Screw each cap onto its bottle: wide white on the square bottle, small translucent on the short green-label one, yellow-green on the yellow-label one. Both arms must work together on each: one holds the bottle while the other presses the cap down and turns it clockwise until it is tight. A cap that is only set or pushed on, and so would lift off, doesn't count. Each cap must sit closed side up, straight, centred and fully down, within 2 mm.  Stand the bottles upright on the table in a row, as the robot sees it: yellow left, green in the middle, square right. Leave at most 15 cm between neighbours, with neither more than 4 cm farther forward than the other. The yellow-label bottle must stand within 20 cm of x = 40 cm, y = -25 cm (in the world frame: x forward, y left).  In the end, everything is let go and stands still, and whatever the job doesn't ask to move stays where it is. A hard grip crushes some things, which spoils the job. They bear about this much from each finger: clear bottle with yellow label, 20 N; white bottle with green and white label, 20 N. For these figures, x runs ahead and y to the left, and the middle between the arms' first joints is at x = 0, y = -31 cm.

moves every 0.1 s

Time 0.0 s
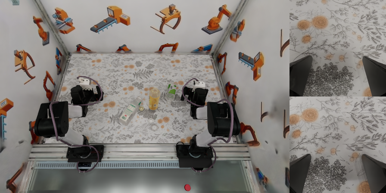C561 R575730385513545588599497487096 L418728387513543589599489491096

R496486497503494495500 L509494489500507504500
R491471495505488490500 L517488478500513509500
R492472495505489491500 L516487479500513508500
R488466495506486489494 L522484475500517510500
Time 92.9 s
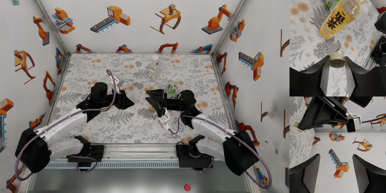C561 R499677345400500507500400496062 L484694351581538544558450435029

L516455504533521487500
L516457505532520487500
L516459504532520487500
L515458503532520487500
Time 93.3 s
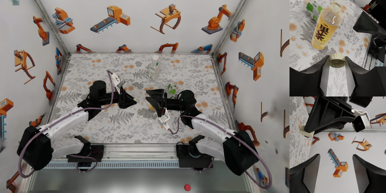C561 R499677346400499508501400495062 L489689350591524533540459418029

L514457502533520487500
L509461503528515489500
R500502500 L508459504528514489500
R500502500 L508458505528513489500
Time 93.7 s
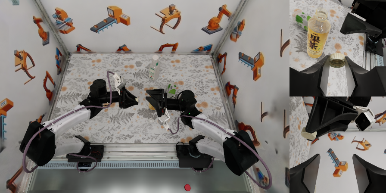C561 R499676346400498508501400495062 L491686348597515520524468408029

R500502500 L509457506527512488500
R500503500 L506460507524508489500
R500503500 L505461507524507490500
R500503500 L505462507524507490500
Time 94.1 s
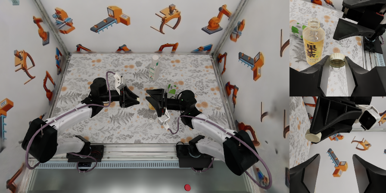C561 R499676346400498508501400495062 L494682347599509512514476404029

R500503500 L505462508524508490500
R500503500 L505463507523509490500
R500503499 L504465507522507490500
R500503499 L502468507520504491500
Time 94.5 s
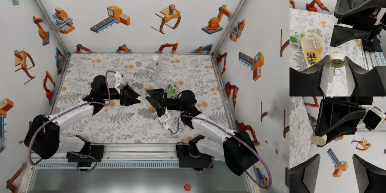C561 R499676346400498508501400495062 L495679347600505504505483402029

R499503499 L500471507517502492500
R500503500 L500473508516500493500
R500503500 L499474509515500493500
R500503500 L499474510515499493500
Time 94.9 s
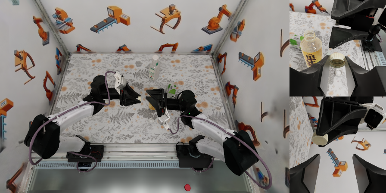C561 R499676346400498508501400495062 L495679347600504502503485401029

R500503499 L499474510514499494500
R500503500 L500475510514499494500
R500503500 L499475510514499494500
R500503500 L499477509513499494500
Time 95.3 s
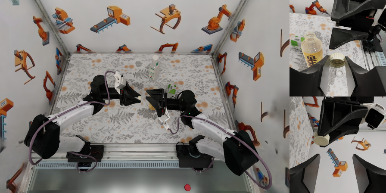C561 R499676346400498508501400495062 L495678347600504502503487401029

R500503500 L499477509513499494500
R500503500 L499477509513499494500
R500503499 L499477509513499494500
R500503499 L499477509513499494500
R500503500 L499477509513499494500
R500503500 L500478508512499495500
R500503500 L500482506510499495500
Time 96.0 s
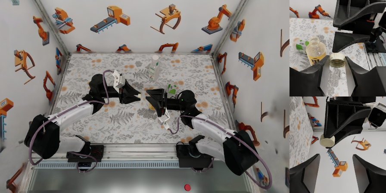C561 R499676346400498508501400495062 L495675348600501503503493400029

R499503499 L500488503507500497500
R499503499 L500493502504500498500
R500503500 L500494501503500498500
R500503500 L500494502503499498500
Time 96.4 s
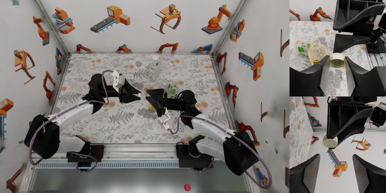C561 R499676346400498508501400495062 L495674349600500503503495400029

R500503500 L500494502503499498500
R500503500 L500495502503499498500
R500503500 L500495502503499499500
R500503500 L500495502
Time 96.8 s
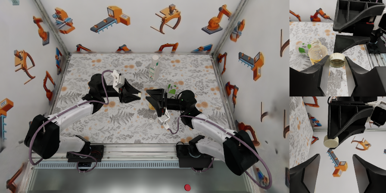C561 R499676346400498508501400495062 L495673349600499503503496400029

R500503500 L500496501
R493506499498498498500 L499501501500500499500
R488509498497496498500 L499505500
R488508499497496498500 L499506500499500500500
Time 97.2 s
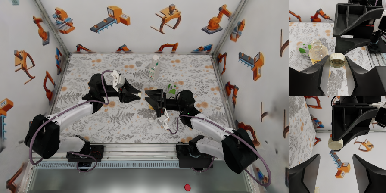C561 R498679345400500506499400498062 L495673349600499503502497400029

R487502499498496498500 L499506499
R488495499500496500500 L499506499
R487493500500496500500 L499506499
R490496500500497500500 L499506499
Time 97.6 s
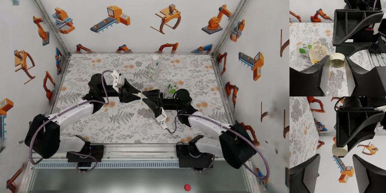C561 R495680345400502503498400500062 L495673349600499502502497400029

R490495500500497500500 L499506499
R490494499501497500500 L499506499
R488492500501497500500 L499506499
R490493500501497500500 L499505499
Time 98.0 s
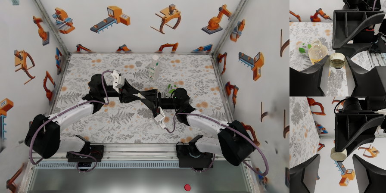C561 R492680345400502500498400501062 L495674349600499502502496400029

R493494501 L499503500
R496496501
R497496500
R497496500
R497496500
R497496500
R497496500
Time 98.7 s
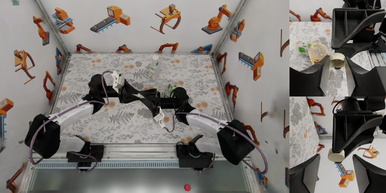C561 R492679345400502500498400500062 L495674349600499503503496400029

R497496500
R497498499
R498502499
R499504499
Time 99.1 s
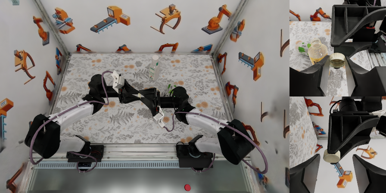C561 R491678345400501500499400499062 L495675349600499503503496400029

R499503500
R499503499
R500503499
R500503499
R500503499
R500503499
R500503500
R500503500
hold
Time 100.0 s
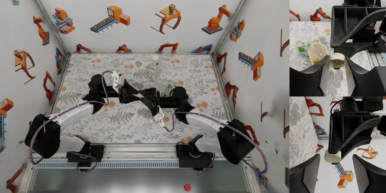C561 R491678345400502500498400500062 L495675349600499503503496400029

hold
hold
R500501500499500500495
R500501500499500500495
R500501500500500500489
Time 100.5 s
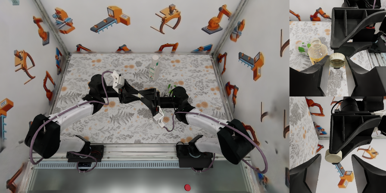C561 R491679345400502500498400500055 L495675349600499503503496400029

R500500500500500500489
R500500500500500500489
R500500500500500500489
R500500500500500500489
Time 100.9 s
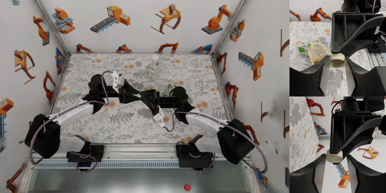C561 R491679345400502499498400501038 L495675349600499503503496400029

R500499500500500500489
R500498500501500501489
R500497500501500501489
R500496500502500502489
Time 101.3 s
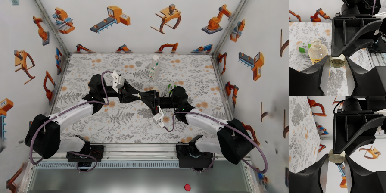C561 R491680346400503500497400502029 L495674349600499503503496400029

R500496500502500502495
R500496500502500502495
R500496500502500502495
R500496499502500501505
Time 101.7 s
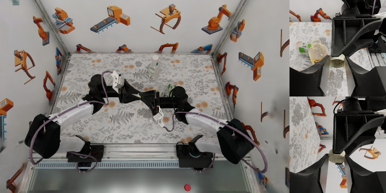C561 R491680346400503500497400502029 L495674349600499503503496400029

R500496499
R500496499
R500496499
R500496499
R500496499
R500496499
R500496499
R500496499
R500496499
R500496499
R500496499
R500496499
R500496499
R500496499
R500496499
R500496499
R500497499
R500496499
R500497499
R500497499
R500497499
R500497499
R500496499
R500497499
R500497499
R500497499 L500500500500500500520
R500497499 L500500500500500500520
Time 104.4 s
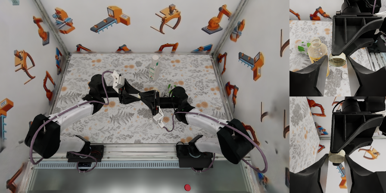C561 R491679345400502499498400500029 L495676349600500503503494400042

R501498500 L500499500501500499511
R501503503 L501495501503500498500
R501506504497501499500 L501494502504500498500
R501506504496501499500 L501494502504500498500
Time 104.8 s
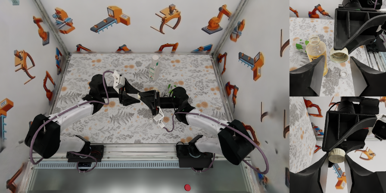C561 R491677345400501499499400497029 L495677348600502503503492400048

R501506503496501499500 L491496503504500497512
R501508503496500498500 L482497504505500497512
R511506504495502497500 L478506508505501497514
R522504505494504496500 L480511509507502497508
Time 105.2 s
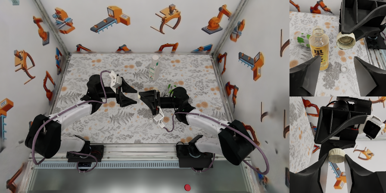C561 R492675345400500500500400495029 L490681351600503505505488401065

R525501506492507493500 L490518512509504496514
R523505507488508490500 L497524514510505496510
R516512506485507488500 L501520514512505496505
R514516509482510485500 L502517515514505496510
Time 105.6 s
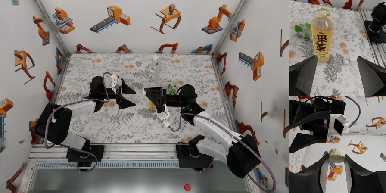C561 R498667345400501506499400494029 L488694355600505502503483402079

R514518512480513484500 L503515518516504495510
R514516513480515483500 L504518520516504495505
R515515513479517482500 L508519521516504495510
R517516514478519481500 L512516521518504495510
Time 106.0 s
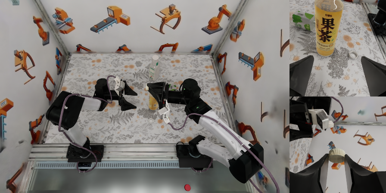C561 R501660348402511518490401502029 L489707359600506500501481402093

R515520510480516482500 L513505520519503494505
R518520510480517482500 L522500517519503494500
R519519510479519481500 L530499514518503494500
R516519509481516483500 L529496511517502494500
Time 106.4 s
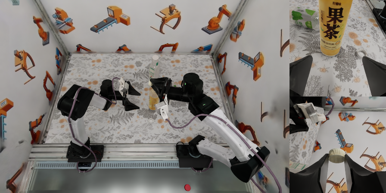C561 R505654350408522531481403512029 L495715362600506497498484401095

R517517510480517482500 L519491511515500495500
R519524512477519480500 L509484512514499495500
R516525510479516483500 L506482513514498494500
R517524509480517483500 L505482511514499495500
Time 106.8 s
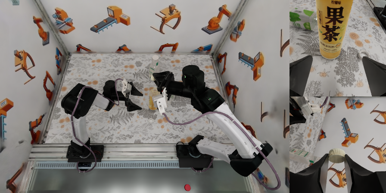C561 R508649352416534541473406522029 L497715362600505497497487401095

R516528508479516483500 L505483510513499495500
R513525508480515484500 L505485509512499495500
R510530507482512486500 L505485509511499495500
R507535506483509488500 L505484509511499495500
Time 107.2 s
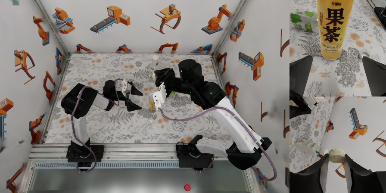C561 R509648354424545547468411532029 L497715362600505497498488401095

R503537505484506489500 L504485509511500495500
R500534506486505490500 L504485508511500496500
R498530505487504491500 L504486508511500496500
R498528504488504492500 L504486509511499496500
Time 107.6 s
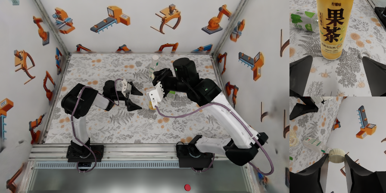C561 R508651356427551546463415538029 L497715362600505497498488401095

R501526503489504494500 L504486509510499496500
R503524501489503494500 L504486509510499496500
R504523501490503495500 L504486508510499496500
R503523501490503495500 L504486508510499496500
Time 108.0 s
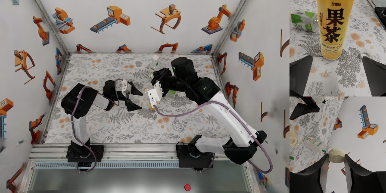C561 R508652356428553546463416539029 L497715362600505497498488401095

R503523501490503495500 L504486508510500496500
R503523501490503495500 L504485508510500496500
R503523501490503495500 L504486508510500496500
R503522501490503495500 L504486508510499496500
R503522501491503495500 L505486509510499496500
R503519501492503496500 L504486509510499496500
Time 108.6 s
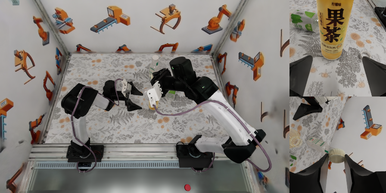C561 R508653356429555544462417541029 L497715362600505497498488401095

R504516500493502497500 L504486508510500496500
R503515500494502497500 L504486508510500496500
R503515500494502497500 L505486508510500496500
R503515499494502497500 L504486509510499496500
R503515500494502497500 L504486509510499496500
R503515500494502497500 L504486509510499496500
R503515500494502497500 L504486508510499496500
R503515500494502497500 L504486508510500496500
R503515500494502497500 L504486508510500496500
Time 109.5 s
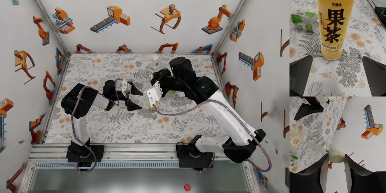C561 R508654356430556544462418543029 L497715363600505497498489401095

R503514500494502497500 L504486507510500496500
R502512500496501498500 L504487507509500496500
R501508500497500498500 L504488506509500496500
R501505500 L504488506509500496500
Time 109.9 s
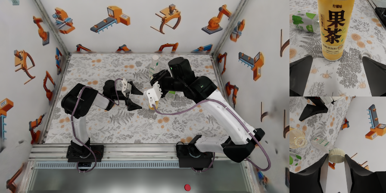C561 R508656356431558543461420545029 L497714363600505497498490401095

R501505500 L504488506509499496500
R501504500 L503488506509499496500
R500503500 L503489506508500496500
R500502500 L503489505508500497500
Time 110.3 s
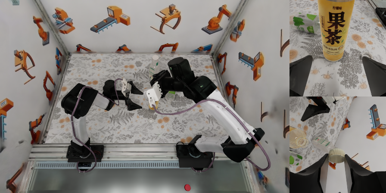C561 R508657356431559542460421546029 L498714363600504497498491400095

R500502500 L503490505508500497500
R500502500 L503490505507500497500
R500502500 L503490505507500497500
R500502500 L503490505507500497500
L503490505507500497500
L503490505507500497500
L503491505507500497500
L502493503506500498500
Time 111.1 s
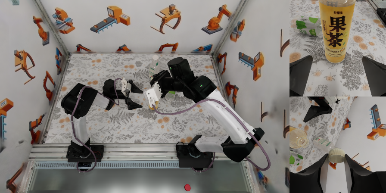C561 R508657356432560542460421546029 L498712364600503498498495400095

L502496502504500498500
L501498500
L501498500
hold
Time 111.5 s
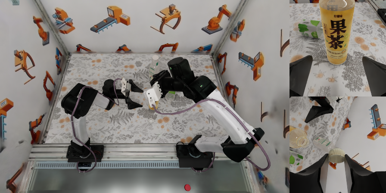C561 R509657356432560542460421547029 L498711364600501498498498400095

hold
hold
L501502499
L501502499
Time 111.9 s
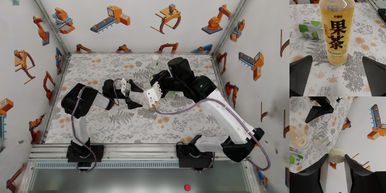C561 R509657356432560542460421547029 L498711365600501498498498400095

L501502499
hold
hold
L513505499
L526509499
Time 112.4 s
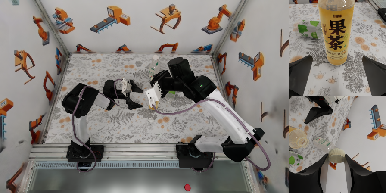C561 R508657356431560542460421547029 L500712364600501497497499400095

L534512500
L533510502
L521505505500497500500
L516503507500496500495
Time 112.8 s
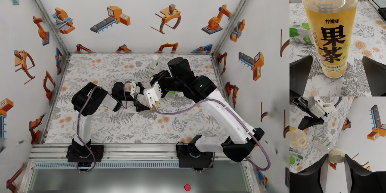C561 R508657356431560542460421547029 L510716363600502495495498400095

L514502507500496500495
L515504505499497500493
L512504503499498500495
L510503503499498500492
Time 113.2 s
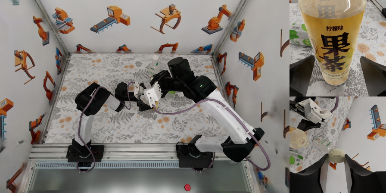C561 R508657356431560542460421547029 L515718363600502496496498400086

L508502504500498500492
L509501504500498499494
L509502503
L509502502
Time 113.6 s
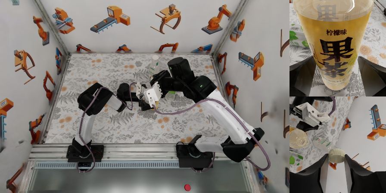C561 R508657356431560542460421547029 L518719363600502497497498400078

L506501502
L504499503
L502498504
L501498504
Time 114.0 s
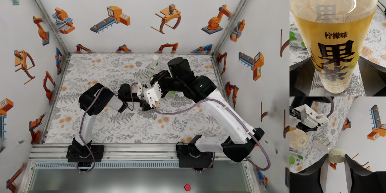C561 R508657356431560542460421547029 L519719363600502497497498400078

L501498503
L500499502
L500499502
L500499502
L500499502
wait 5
L500500501500500500495
L500500501500500500495
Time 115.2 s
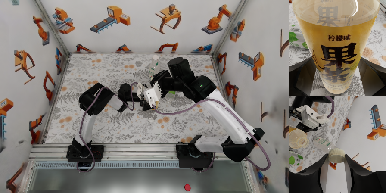C561 R508657356431560542460421547029 L519719364600501498498498400075

L500500501500500500494
L499500500500500500494
L499501500500500501494
L499501500500500501494
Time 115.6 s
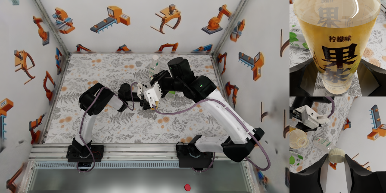C561 R508657356431560542460421547029 L519719364600501498498498400066

L499501500500500501494
L499501500500500501494
L499501500500500501494
L499501500500500501494
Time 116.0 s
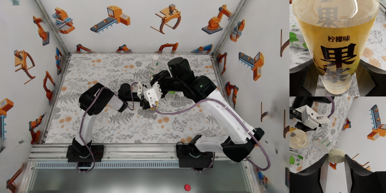C561 R508657356431560542460421547029 L519719364600501498498498400061

L499501500499500501495
L499501500499500501507
hold
hold
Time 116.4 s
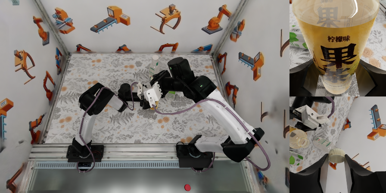C561 R508657356431560542460421547029 L519719364600501498498498400061

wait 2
L498486501500499501500
L496471501501498501500
L496470501
L490465504506495501500
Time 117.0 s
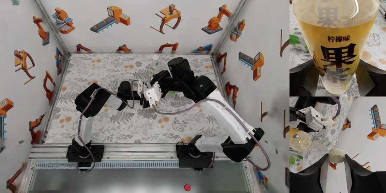C561 R508657356431560542460421547029 L519713364600503499499497400061

L484470507509491503500
L476478509512487505500
L470485513515483506500
L466491517516481507500
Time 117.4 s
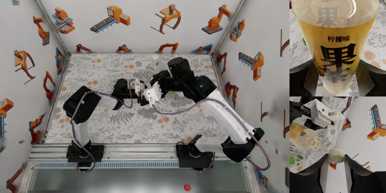C561 R508657356431560542460421547029 L513707366599507510510508401061

L465494519517479508500
L464492520518479508500
L464489520520479508500
L463488521520479507500
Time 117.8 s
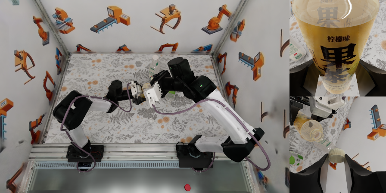C561 R508657356431560542460421547029 L504706371594513531527524407061

L463488520520479507500
L463487520520479507500
L463485521521478507500
R490510506501501501500 L465484520520480507500
